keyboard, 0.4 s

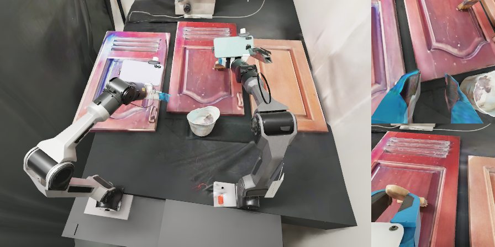R 180 721 748, -4 53 85, 100 -1 5, 25. L -91 715 532, 33 76 55, 94 -20 -29, 29. Camera 883, -1 88 48, 100 1 0

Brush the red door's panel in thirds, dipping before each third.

R> d1 f1 w16 i1 x25
